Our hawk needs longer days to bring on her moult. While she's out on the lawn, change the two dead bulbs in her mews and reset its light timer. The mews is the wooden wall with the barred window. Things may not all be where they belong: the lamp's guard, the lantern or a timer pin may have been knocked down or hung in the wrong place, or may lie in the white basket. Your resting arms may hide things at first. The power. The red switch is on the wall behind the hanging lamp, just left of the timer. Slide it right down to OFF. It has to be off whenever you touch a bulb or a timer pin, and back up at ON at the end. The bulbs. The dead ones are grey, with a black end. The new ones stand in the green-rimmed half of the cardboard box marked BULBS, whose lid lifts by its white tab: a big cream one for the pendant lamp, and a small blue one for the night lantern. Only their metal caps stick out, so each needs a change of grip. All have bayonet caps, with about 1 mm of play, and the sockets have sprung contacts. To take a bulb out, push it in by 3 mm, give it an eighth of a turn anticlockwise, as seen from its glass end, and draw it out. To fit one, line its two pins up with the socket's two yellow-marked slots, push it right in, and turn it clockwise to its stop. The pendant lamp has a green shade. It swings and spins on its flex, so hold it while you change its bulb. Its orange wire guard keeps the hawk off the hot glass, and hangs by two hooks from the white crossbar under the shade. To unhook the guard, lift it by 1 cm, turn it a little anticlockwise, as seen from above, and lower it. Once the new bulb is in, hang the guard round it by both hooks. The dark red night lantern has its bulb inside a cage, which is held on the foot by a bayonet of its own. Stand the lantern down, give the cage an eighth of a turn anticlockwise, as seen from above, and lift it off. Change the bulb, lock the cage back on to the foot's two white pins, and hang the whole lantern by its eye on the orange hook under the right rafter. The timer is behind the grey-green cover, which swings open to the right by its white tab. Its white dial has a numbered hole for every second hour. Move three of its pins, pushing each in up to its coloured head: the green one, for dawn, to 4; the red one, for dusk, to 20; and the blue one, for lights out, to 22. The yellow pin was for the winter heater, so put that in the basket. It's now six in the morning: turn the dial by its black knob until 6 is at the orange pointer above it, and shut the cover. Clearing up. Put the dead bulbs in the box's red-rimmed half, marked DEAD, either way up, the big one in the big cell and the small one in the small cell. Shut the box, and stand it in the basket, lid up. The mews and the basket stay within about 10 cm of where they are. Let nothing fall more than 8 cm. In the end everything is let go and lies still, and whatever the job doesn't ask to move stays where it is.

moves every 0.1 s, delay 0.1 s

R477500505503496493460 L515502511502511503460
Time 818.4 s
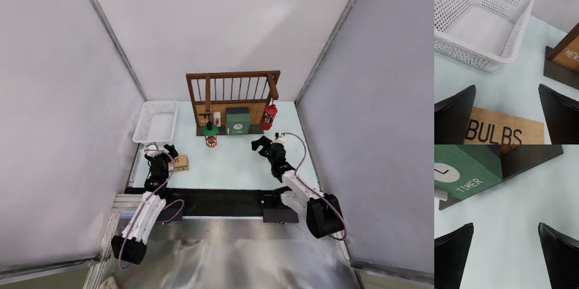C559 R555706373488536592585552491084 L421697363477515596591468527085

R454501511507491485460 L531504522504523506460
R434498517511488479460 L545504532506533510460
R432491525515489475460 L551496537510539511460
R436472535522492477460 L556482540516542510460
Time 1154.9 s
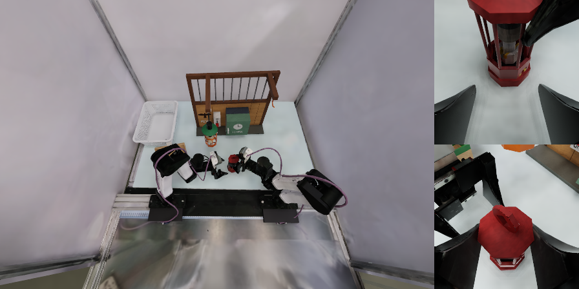C559 R514710350419514557557499582057 L507729347595523520520500402084

R501507499
R501506498
R501509498497500498490
R502509498497500498490
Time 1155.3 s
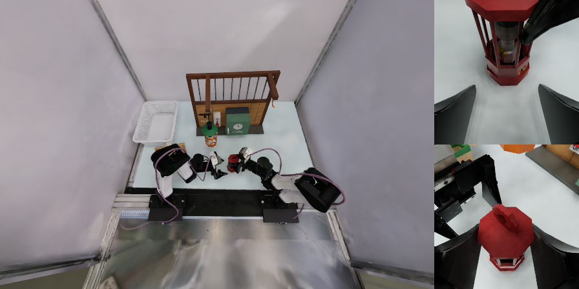C559 R514709351419512557557499582057 L507729347595523520520500402084

R502509498497500498490
R502509498497500497490
R502509498497500497490
R502509498497500497490
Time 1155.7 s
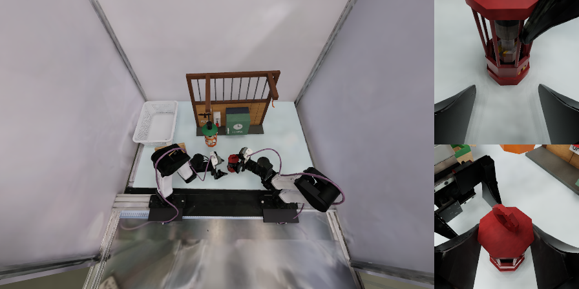C559 R514709351419512557557499582057 L507729347595523520520500402084

R501507498497500498490
R501507498497500498490
R501507498497500498490
R501507498498500498490
R501507498498500498490
R501507499498500498490
R501507498498500498490
R501506499
R501506498
R501506498
R501507498498500498490 L506503501499492500500
R501507498498500498490 L513506501499485500500
R501507498498499498490 L518508502499479500500
R501507498498499498490 L519508507499475499500
R501506498498499498490 L517503518500477497500
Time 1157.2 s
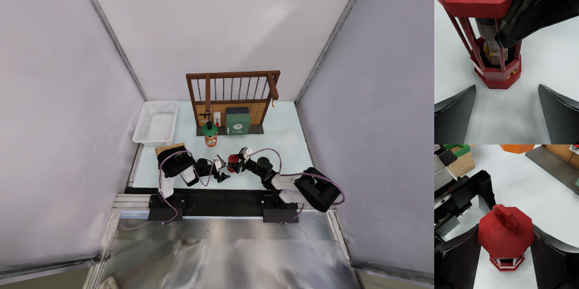C559 R514709351419512557557499582057 L511733343593526527528500404084

R501506498 L517497525501481496500
R501506498 L511497524501487497500
R501507498498499498490 L510498520500491498500
R501507498498499498490 L510500515500495498500
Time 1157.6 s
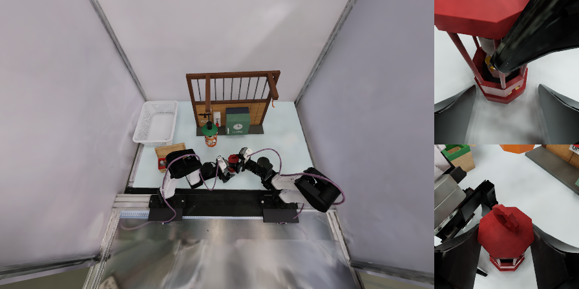C559 R514710351419512557557499582057 L515734347588524540541500409084

R501507499498500498490 L512501512500497498500
R501505499 L510501510
R501505499 L507501507
R501505499 L504501505
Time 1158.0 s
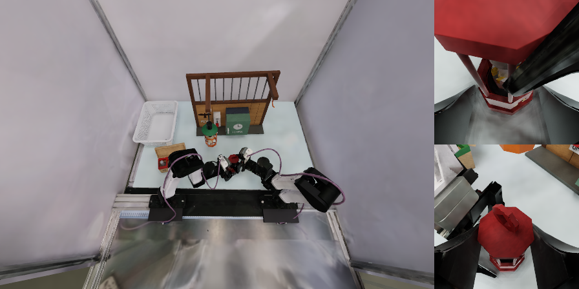C559 R514710351419512557558499582057 L518734349588522542543500410084

R501506499 L503501504
R501506498 L503501504
R501505499 L503501504499499501460
R501505499 L502501504499499501460
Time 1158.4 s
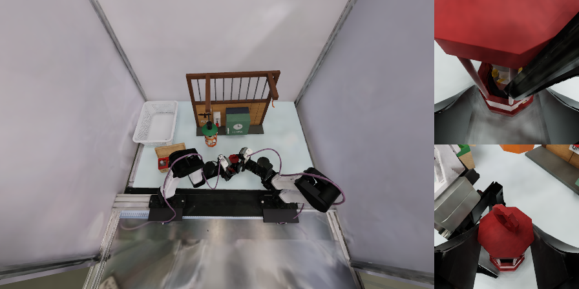C559 R514710351419512557558499582057 L518734349588522543544500410079

R501505498 L501501502499499501460
R501504499 L501501502499499501460
R501504499 L501501502499499501460
R501506498 L500501502499499501460
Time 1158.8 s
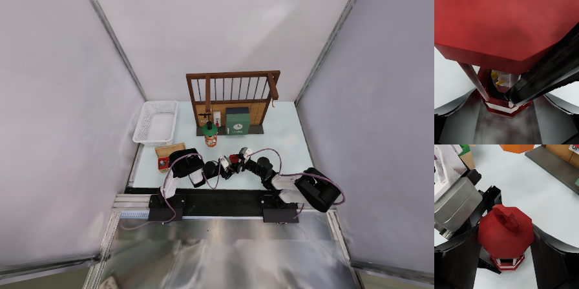C559 R514710351419512557558499582057 L518734350588522543544500410067

R501504497498491498490 L500501503
R501502496499484498490 L501501502
R499502494499476498490 L501501502
R498503491500471497490 L500501502
R497501490501469498490 L498501501
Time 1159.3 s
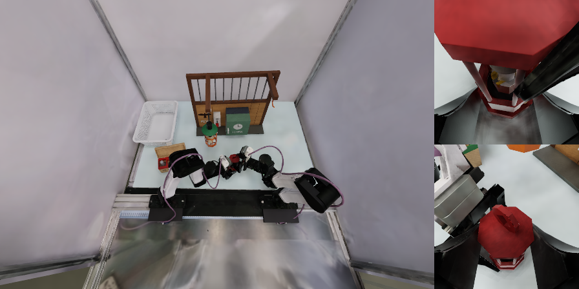C559 R515710351413514548548500588057 L519734350588522543544500410067

R497501489501468499490 L498501501
R498501488502468499490 L498501501
R499501488502467499490 L498501500
R500501488502468500490
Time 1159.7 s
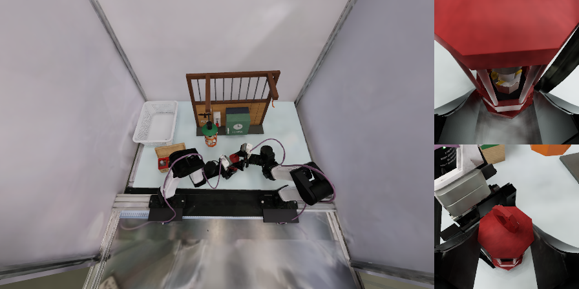C559 R514710350404515523523499597057 L519734350587522543544500410067

R501502488502468500490
R503502488502469501490
R504504488501470501490
R504505489501479501490
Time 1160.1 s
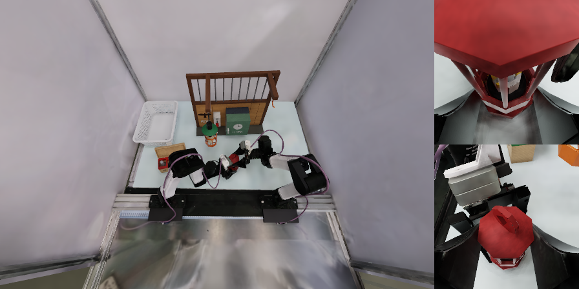C559 R514710349402516489489500599057 L519734350587523543544499410067

R504505490502487501490
R504505491502494500490
R503506494
R503506497
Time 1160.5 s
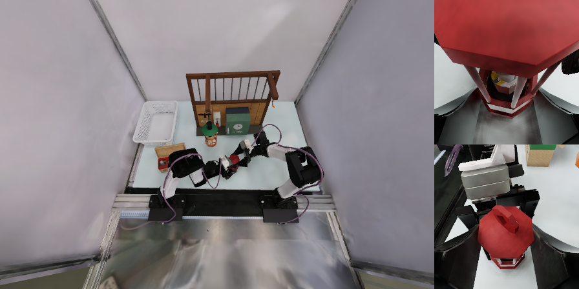C559 R515709347403515479479497598057 L519734350587523543544500410067

R502506499
R503507500498501498490
R502507500498501498490
R502507500498502497490
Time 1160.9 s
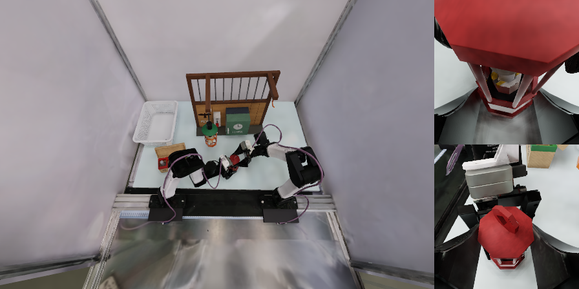C559 R515709347403514479478495597057 L519734350587523543544500410067

R502507500498502497490
R502507500498502497490
R502507500498502497490
R502507500498502497490
R502507500498502497490
R502506500498503497490
R502505500498503497490
R502501500498503497490
R502497501498503497490
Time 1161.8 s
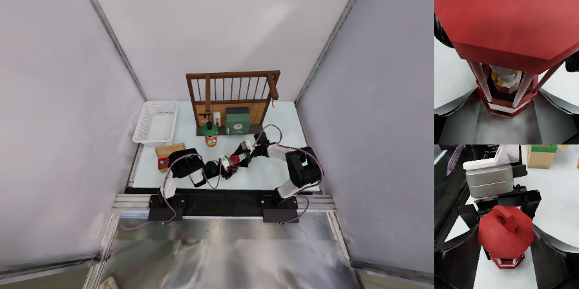C559 R515709347403514479478496597057 L519734350587523543544500410067

R502494502498503497490
R502490502498503497490
R501486502498503498490
R500482503 L499501502
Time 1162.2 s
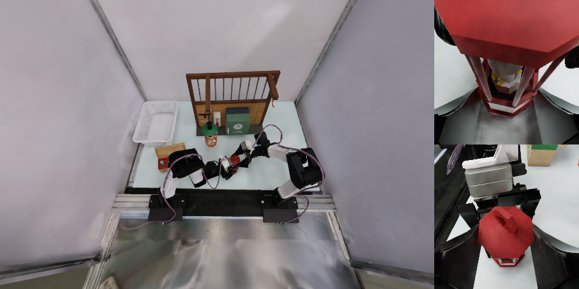C559 R515709346403516480479497598057 L519734349588523542543499410067

R500483503 L499501504
R499483503 L499501504
R498483503 L498501504
R498483503500500503490 L498501505
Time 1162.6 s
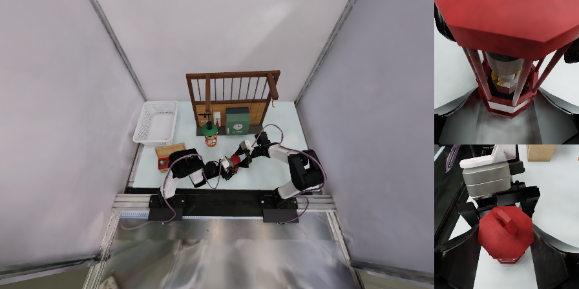C559 R516709346404519481481498598057 L519734348588523541542499409067

R498483503500500503490 L499501505
R498483503500500503490 L499500504
R497483503500500503490 L499501504
R497483503500499504490 L499501504
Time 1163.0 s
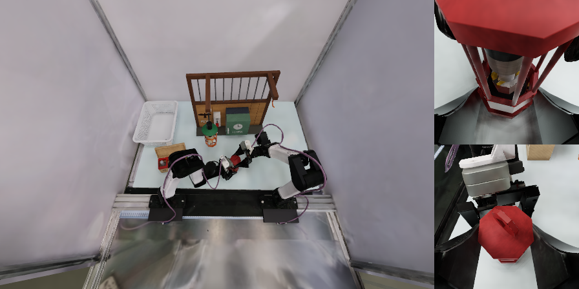C559 R516709346404520482482499598057 L519734348588523541542499409067

R497485502500499505490 L499501504
R497487502501498505490 L499501504
R497490501502498505490 L499501504
R497491500503497505490 L499501504
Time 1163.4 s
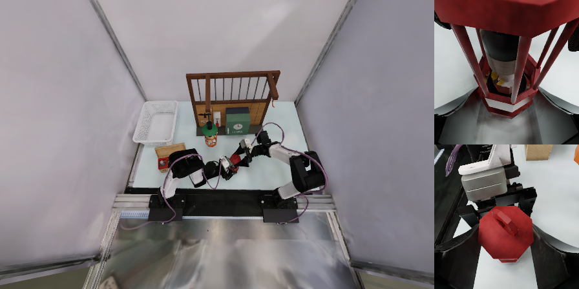C559 R516707347404520483483502599057 L519734348588523541542499409067

R497492500503497505490 L499501504
R497493500503497505490 L499500503
R497494500503498504490 L499500503
R499500502504499502490
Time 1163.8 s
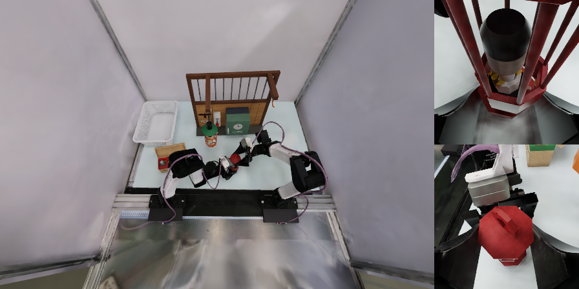C559 R516705346403516481481503598057 L519734349588523542544499410067

R499503505505501500490
R500504504505501499490
R500504504504501499490 L501500499
R500505503503501499490 L502500498
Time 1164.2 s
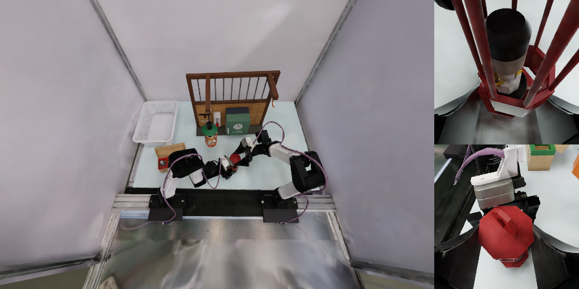C559 R515704346403515480480501598057 L518734350587523544545499411067

R500505502503501498490 L502500497
R501505502502501498490 L502500496
R501505502 L503500496
R501505502 L503500496
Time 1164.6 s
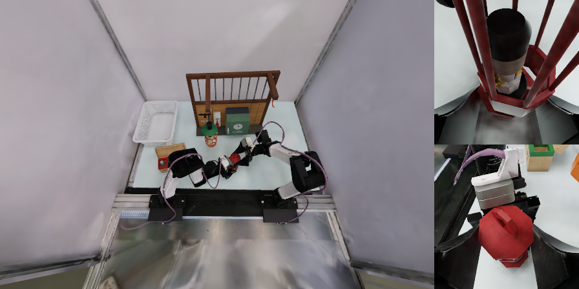C559 R515704347403514480480500598057 L518734350587523544546499411067

R500504502 L502500496500502500518
R500502502 L502500496500502500518
R500500503 L502500496500502500517
R500499503 L503500495
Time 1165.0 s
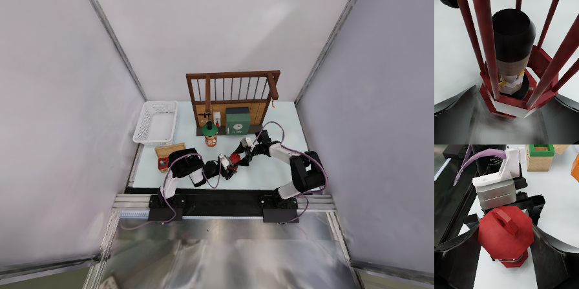C559 R515704347403514480480500598057 L518734351586523545547500411083

R500499503 L493494488500503500500
R500499503 L482487483500503500500
R500487503 L470481478
R500476503 L466475476
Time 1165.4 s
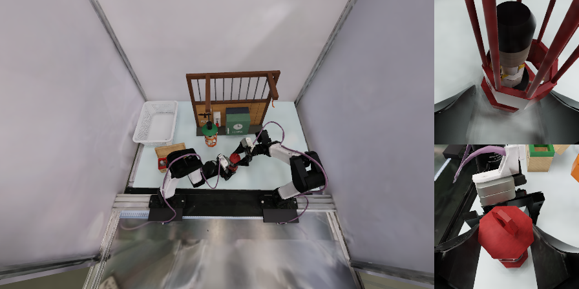C559 R515704346403514480480500598057 L515734349585526545547500412084

R500465504 L480475484502503496500
R499457506 L494476493503503494500
R499457505 L503480499504502493500
R500460503 L504484499503502494500
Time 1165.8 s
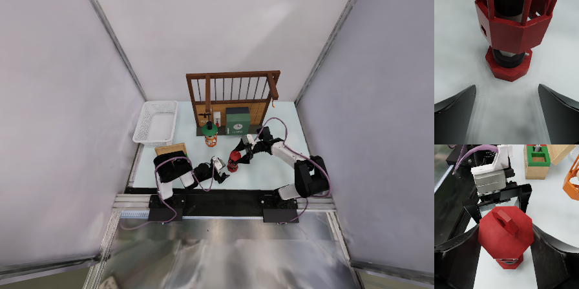C559 R515693347403514480480498598057 L506732345584531544546500411084

R507468508498509497490 L505482499504502493500
R514475514498518497490 L505481499504502492500
R523483523498530498490 L505481500504502492500
R530491533498540498490 L506481500504502492500
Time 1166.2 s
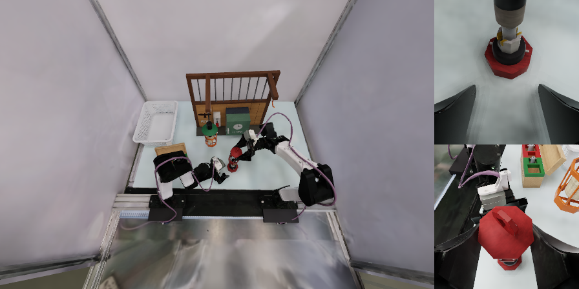C559 R516685346402514485485498599057 L506732344585531543546500411084

R533494544497547499490 L506481502504501493500
R533493552498550500490 L505485502503500494500
R535493554498552501490 L503491502502500496500
R537494555499553501490 L501497501
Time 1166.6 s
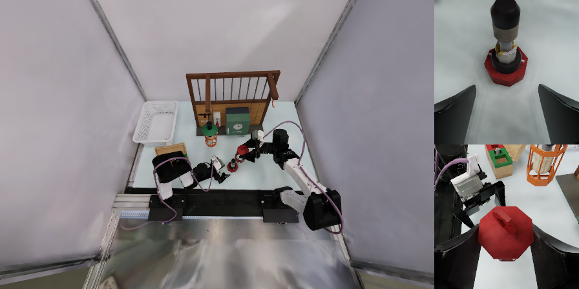C559 R526684352405516525526500597057 L508727344587523543544500410084

R541498554499554502490 L499502500
R544501554500555502490 L498505500
R547506553500556502490 L498506500
R548508552501556502490 L499506500
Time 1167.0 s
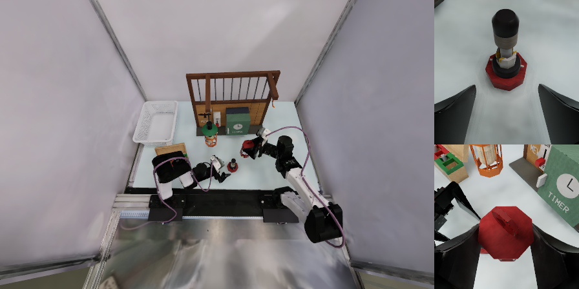C559 R534687361421518559560502580057 L508726344588521543544500410084

R549509550502556502490 L499506499
R552510549504557502490 L499506499
R554509547505557502490 L499505499
R554507545507555503490 L499504499
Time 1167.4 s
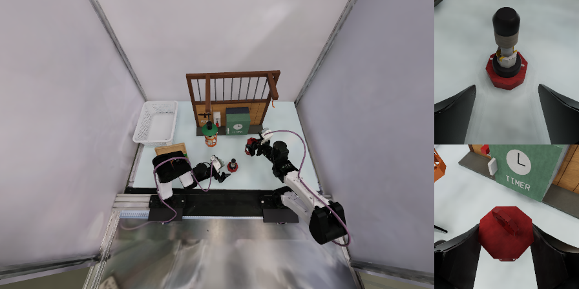C559 R542694369452522585587503549057 L508727344587522543544500410084

R552506540507551503490 L500503500
R549502535509547503490 L500502500
R542497529511540504490 L500502500
R536493525512534504490
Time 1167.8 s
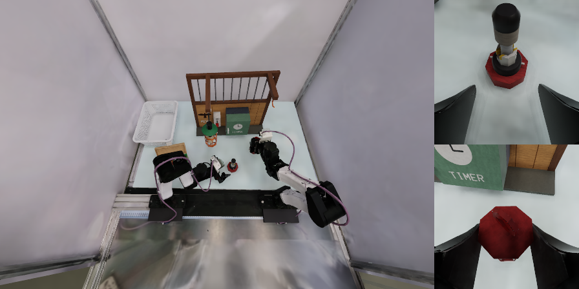C559 R552705378488527595599500513057 L508727344587523543544500410084

R529495519512527504490
R524496514511522504490
R518498510511516504490
R515498509510513504490
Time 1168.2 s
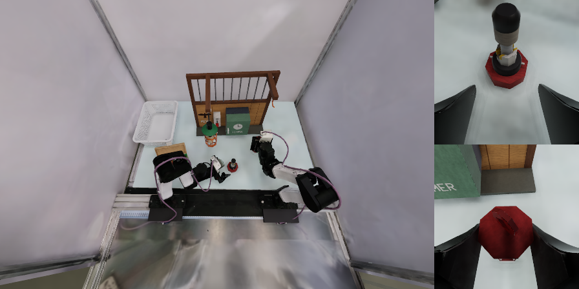C559 R557710382505525597600499495057 L508727344587523543544500410084

R512499508510511504490
R510499508509510504490
R510497508509509504490
R509495507509508504490
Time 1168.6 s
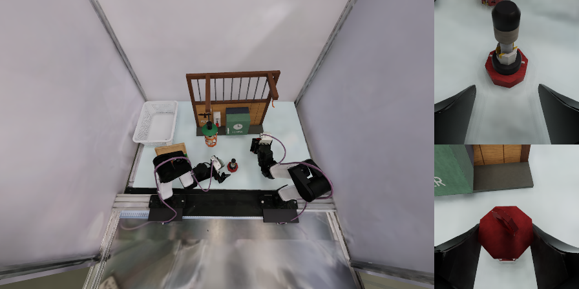C559 R558715382508524597600500492057 L508728344587524543544500410084

R509494507508508503490
R510497505507508503490
R510498504505508502490
R511498503504508501490
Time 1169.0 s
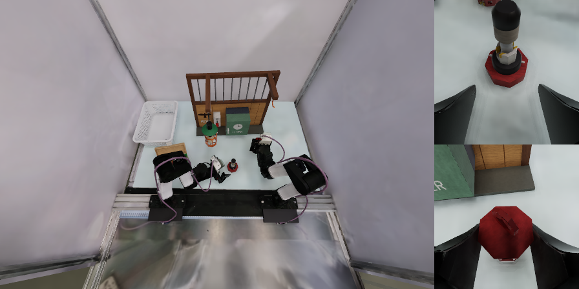C559 R558715383508520598600502491057 L508728344587524543544500410084

R511498502503507501490
R511499502502507501490
R511499502502507501490
R510499502502507501490
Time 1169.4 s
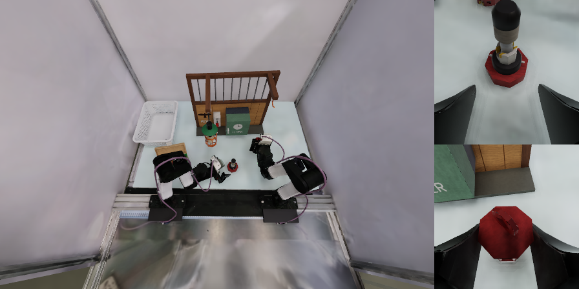C559 R558715383509519598600503491057 L508728344587524543544500410084

R509499502502507500490
R508499501501506500490
R507499500501504500490
R505499500
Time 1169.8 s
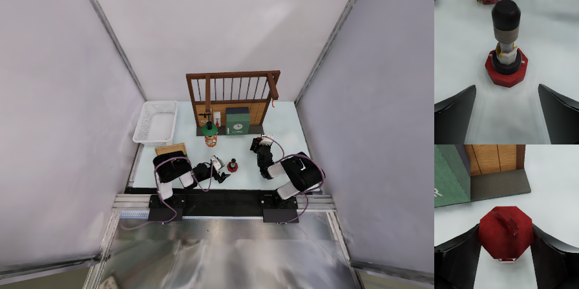C559 R559715384513517598599504486057 L508728344587524543544500410084

hold
hold
hold
hold
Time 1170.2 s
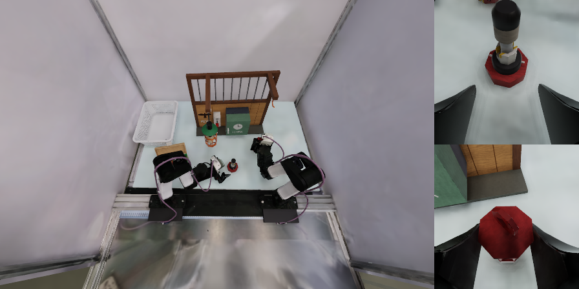C559 R560715384515517597599504485057 L508728344587524543544500410084

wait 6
R498501500 L492483495503508509500
R498503500 L484467489507517518500
R498503500500499500523 L485461489510525526466
R499503500500500500523 L490472488511530532466
R499503500499500499522 L493512485506533544475
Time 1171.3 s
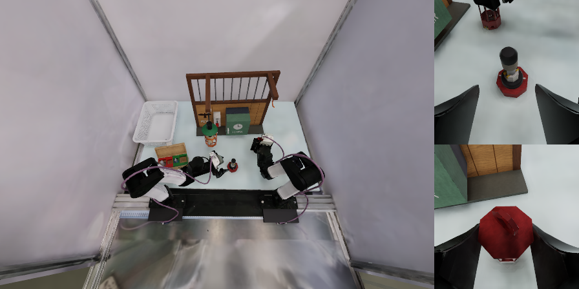C559 R560715384514516598599504485067 L507707346591520537535513407063

R498502500 L490540482503533552500
R497498488 L487538481504534551500
R496496476 L487527483505534547500
R496493465499497500500 L487521483506534545500
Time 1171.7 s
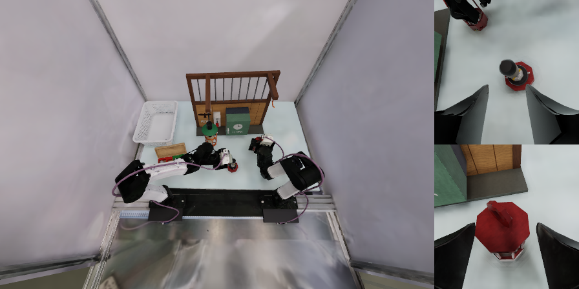C559 R560716382514517598599504485079 L511704347585549518502531405050

R498490462499495500500 L487518483506534543500
R501493464497488498470 L486515482506535543500
R501501464493481495470 L486513481507535542500
R498510464489471491478 L484510483508534542500
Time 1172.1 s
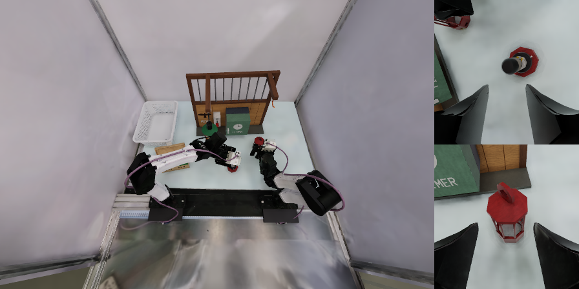C559 R558709371506513599600507493061 L513702348567574504465536413050

R495517464486463487500 L482508485508534543500
R492525462483458484500 L483508488509533543500
R485534457479452483500 L484509491509533543500
R478536454477448484500 L492519497509533544500
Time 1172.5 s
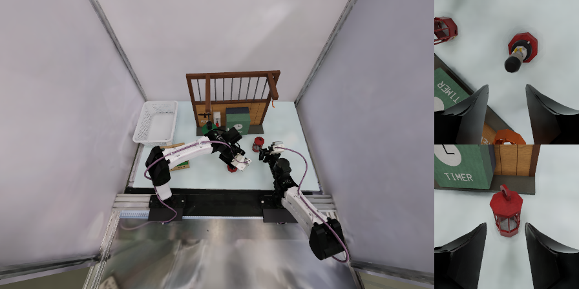C559 R562704364483512598599501517050 L517699348542591498432530433050

R474521452481445488500 L499527503509533544500
R471504452487443493500 L495526502505525535500
R470496451490443496500 L484522496502516527500
R471494450491443498500 L474512491499509519500
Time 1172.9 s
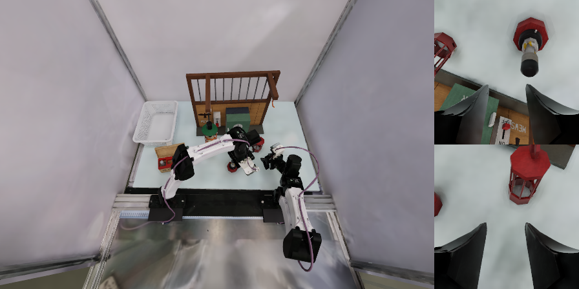C559 R563712354452536580585495553050 L524704351515599502411514456050

R473492449493444499500 L477502491499506513500
R477490459498458502500 L484501491499505509500
R482488468502470503500 L488501492499504507500
R485485477504481505500 L490501492498503506500
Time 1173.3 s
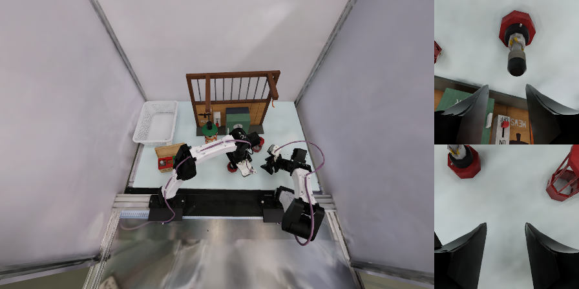C559 R559714345427547550556500583050 L520705351506600502409506460050

R487485485504489505500 L493501493498502505500
R490483492504494506500 L496501495499501503500
R492484497503497506500 L498501498
R493484499502498506500 L500502500
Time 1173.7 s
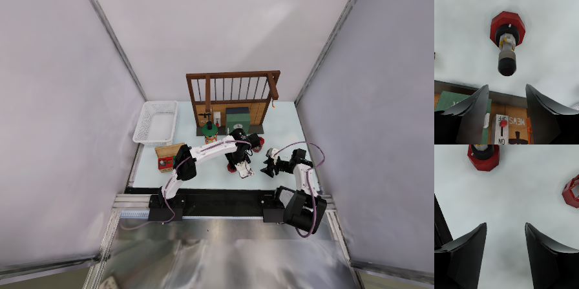C559 R557714341422547541546499589050 L518705349501600501408501462050

R494486499502499506500 L500503500
R496490498500500505500 L500503500
R497495498499500503500 L500503500
R498499498 L500503500
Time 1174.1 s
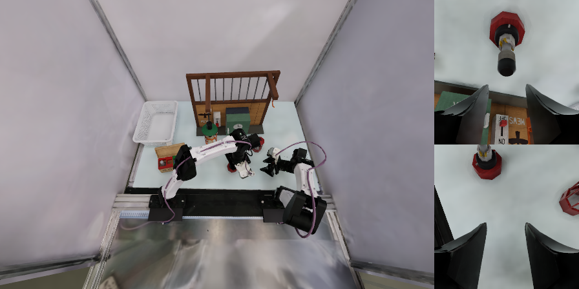C559 R556710341420542542545498589050 L518705349501600501407501462050

L500503500
L500502500
L500502500
L501502500
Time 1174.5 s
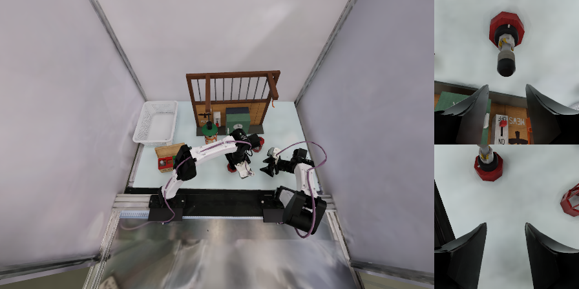C559 R556710341419542542545499589050 L518705349501600501407501462050

hold
hold
hold
L502507498
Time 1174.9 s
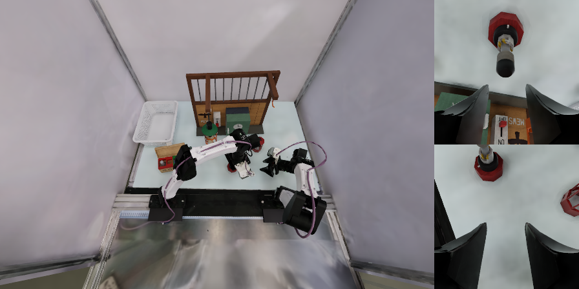C559 R556710341419542542545499589050 L517705349500600501407500462050

L503513496500501500500
L503513496
L504511497
L504508500
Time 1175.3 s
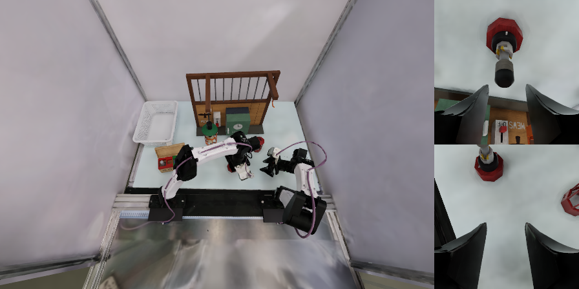C559 R556710341419542542546500589050 L518710347499600500407499463050

L503508501
L502504501
L503502501
L503503501
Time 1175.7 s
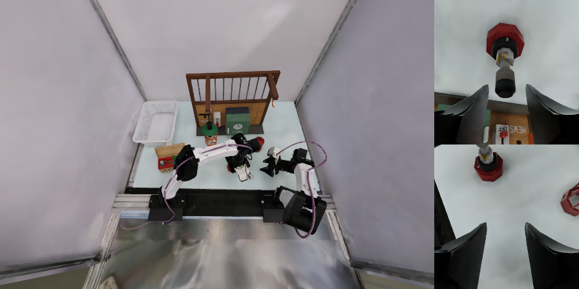C559 R556710341419542542546499589050 L518713347499600500407499463050

L502504501
L502504501
L502501501
L502499501
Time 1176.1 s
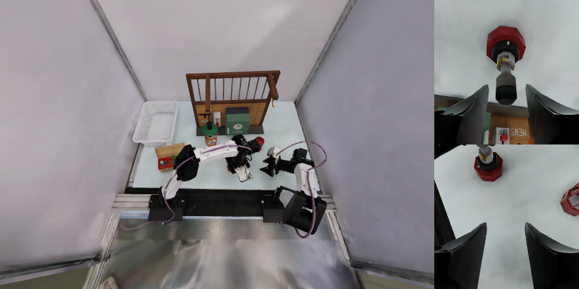C559 R556710341419542542546499589050 L518715347499600500407499463050

L502497501
L501496501
L501496500
L500496500
